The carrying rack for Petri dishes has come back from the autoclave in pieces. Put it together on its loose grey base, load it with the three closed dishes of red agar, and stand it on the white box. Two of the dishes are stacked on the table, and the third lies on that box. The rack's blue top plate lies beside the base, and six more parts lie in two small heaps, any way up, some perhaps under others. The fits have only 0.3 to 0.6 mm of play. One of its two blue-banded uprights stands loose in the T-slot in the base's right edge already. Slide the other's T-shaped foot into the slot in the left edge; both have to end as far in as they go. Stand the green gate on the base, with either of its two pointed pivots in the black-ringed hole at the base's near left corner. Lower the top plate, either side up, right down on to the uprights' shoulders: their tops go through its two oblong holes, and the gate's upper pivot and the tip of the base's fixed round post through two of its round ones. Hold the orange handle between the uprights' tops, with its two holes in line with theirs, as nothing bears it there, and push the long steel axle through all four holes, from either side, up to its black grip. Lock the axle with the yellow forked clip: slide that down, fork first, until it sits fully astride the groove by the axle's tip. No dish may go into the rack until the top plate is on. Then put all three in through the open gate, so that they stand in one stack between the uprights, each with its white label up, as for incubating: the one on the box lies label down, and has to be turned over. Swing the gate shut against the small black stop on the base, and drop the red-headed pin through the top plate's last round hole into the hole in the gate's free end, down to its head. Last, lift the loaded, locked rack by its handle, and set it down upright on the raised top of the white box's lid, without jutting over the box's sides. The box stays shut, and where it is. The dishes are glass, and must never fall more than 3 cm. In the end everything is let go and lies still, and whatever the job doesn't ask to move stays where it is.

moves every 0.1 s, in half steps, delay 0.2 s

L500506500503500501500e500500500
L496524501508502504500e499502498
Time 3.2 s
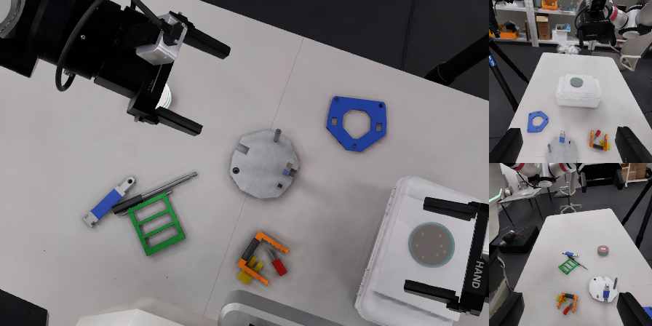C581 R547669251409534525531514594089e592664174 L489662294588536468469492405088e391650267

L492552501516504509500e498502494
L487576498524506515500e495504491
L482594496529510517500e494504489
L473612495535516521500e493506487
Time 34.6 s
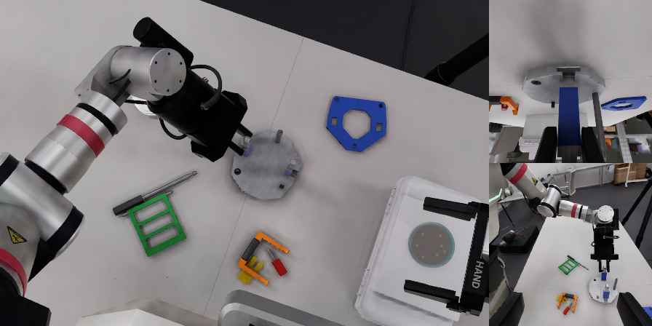C581 R547669251409534525531514594089e592664174 L498748295558576471544500590021e430677262

hold
L502500499500500500520
L502500499500500500520
L500500500500500500515
hold
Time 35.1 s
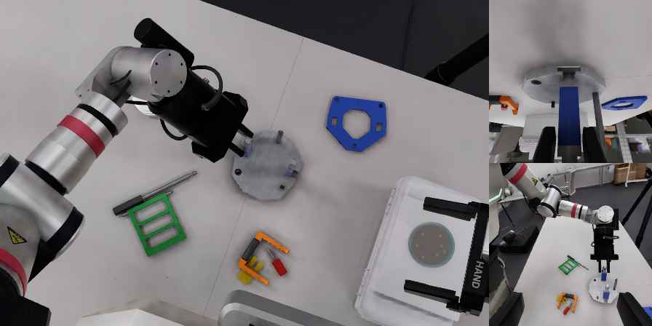C581 R547669251409534525531514594089e592664174 L498748294558576471544501590038e430677262

hold
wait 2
L479460505
L459420510
L448406504
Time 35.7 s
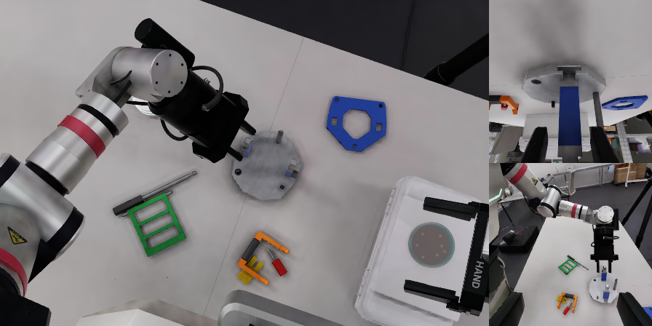C581 R547669251409534525531514594089e592664174 L497745294558576470544501590039e427677261

L448406491
L446406485
L446408485
L469448490
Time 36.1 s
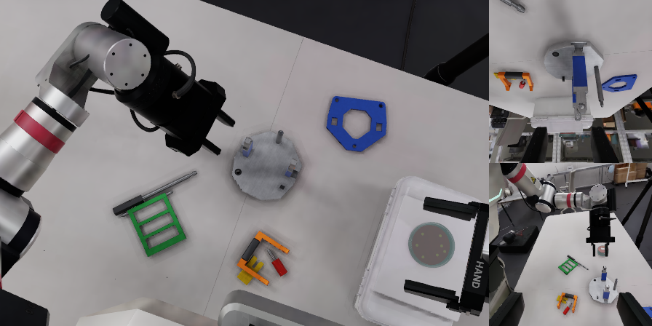C581 R547669251409534525531514594089e592664174 L487724293558576471544501590039e415675259

L489488498
hold
hold
hold
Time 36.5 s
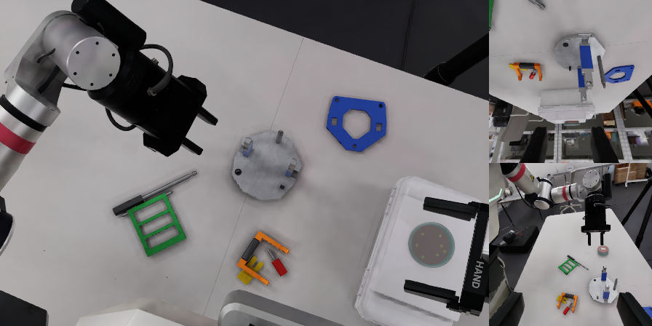C581 R547669251409534525531514594089e592664174 L483718292558576471544500590039e409673258

L496506501503500501500e497500499
L487522507510502505500e492500494
L476542511520506510500e486498490
L464560511528510513500e479498482
L452574513538516516500e472498476
L439582513543522519500e468496471
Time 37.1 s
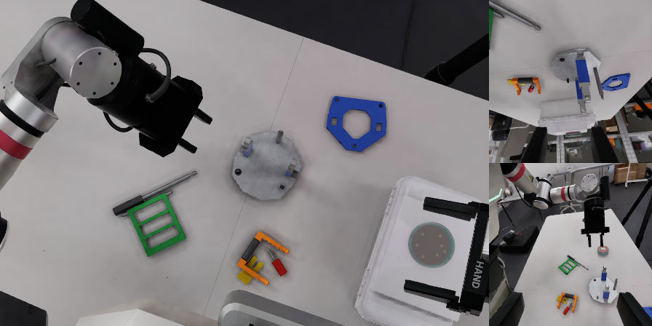C581 R547669251409534525531514594089e592664174 L478726295552583480548490587039e406673256

L429584510549532523500e463494468
L424582506552540526500e460490465
L425574499554550526500e459488463
L426564490554560526500e458484460
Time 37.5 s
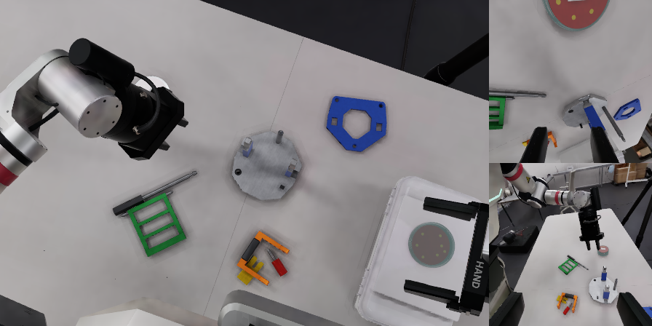C581 R547669251409534525531514594089e592664174 L464743298536593503570471566039e399671249

L435554478552568526500e458480460
L447542466549574525500e460478459
L461532450543578521500e460476459
L475524437540582518500e463472460
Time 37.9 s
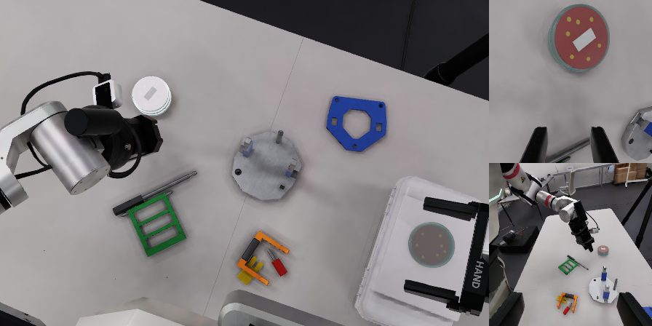C581 R547669251409534525531514594089e592664174 L451754295526593527595470509039e391668241

L487516422537582514500e466472463
L500508411531578510500e469472466
L506502404526574508500e473472471
L510496403520568503500e476474475
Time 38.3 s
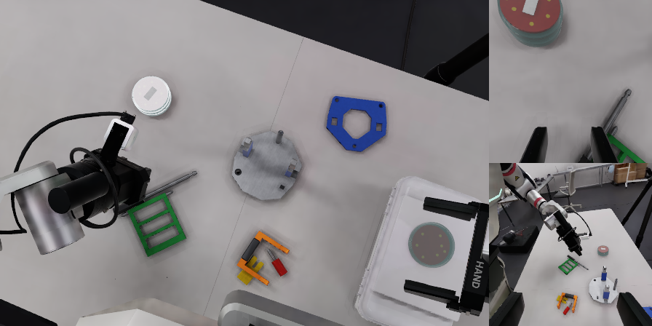C581 R547669251409534525531514594089e592664174 L449757280536587535583487446039e384662234

L510494407515558501500e481476477
L509492423513546500500e485480482
L508494440509534497500e490486489
L504496464506520498500e494492494
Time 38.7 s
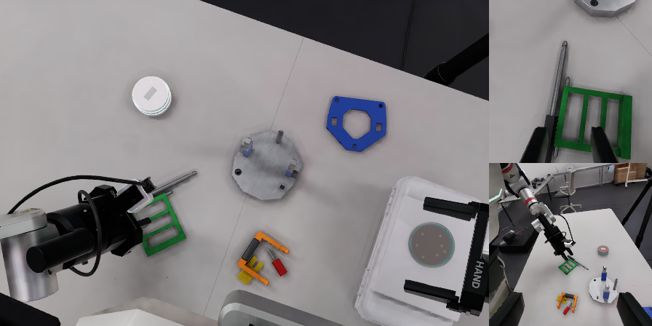C581 R547669251409534525531514594089e592664174 L451756262548583528552498414039e379658229

L499500485500506500500e497496499
L501500496
hold
hold
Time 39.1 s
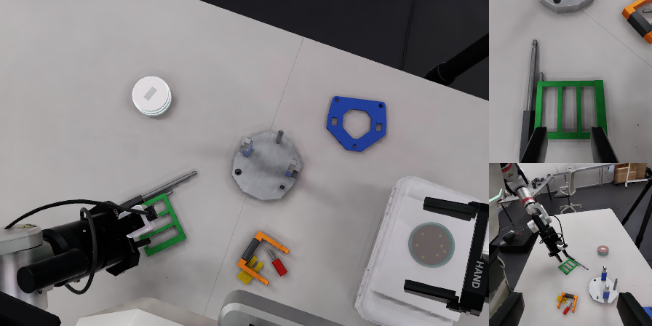C581 R547669251409534525531514594089e592664174 L451755258551582525545499411039e378656228

hold
L502502499
L503506501
L503508503
L504508501
L504508501501500502500
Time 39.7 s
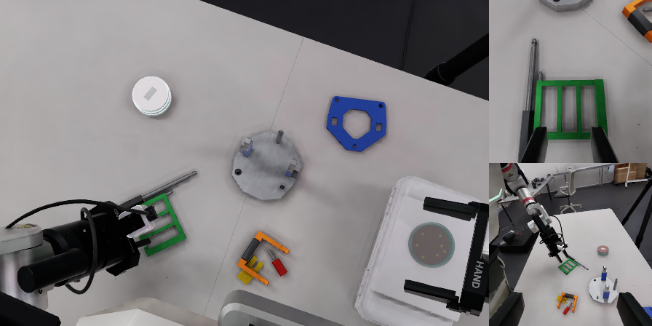C581 R547669251409534525531514594089e592664174 L451756258551582525544499410039e379657228

L504508501
L503508503
L503508501
L504508501498500501500
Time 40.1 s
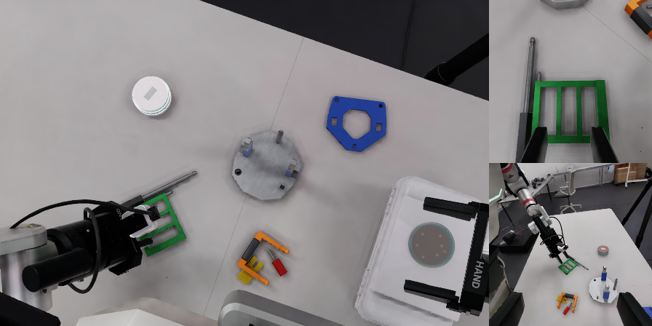C581 R547669251409534525531514594089e592664174 L452758258551583525544500410039e380658228

L504508501
L503508503
L503508501
L505508502
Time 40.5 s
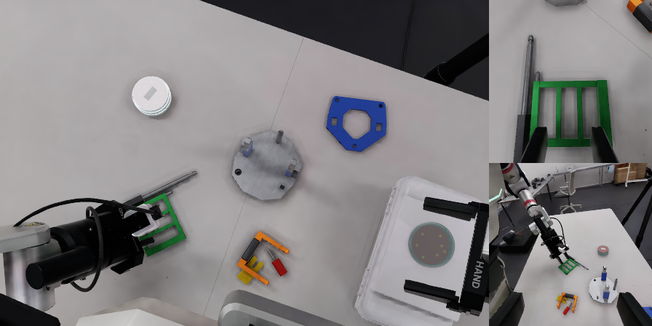C581 R547669251409534525531514594089e592664174 L452760258550583524544500410039e381659229

L505508502
L507506502
L507506502
L507508502
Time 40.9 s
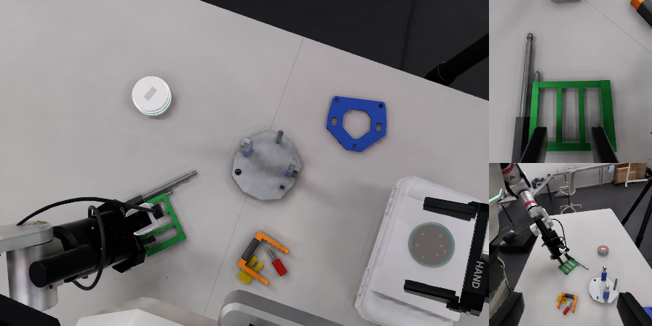C581 R547669251409534525531514594089e592664174 L453761259550583524544499410039e381660230

L507508502
L507506502
L505506502
L507508502
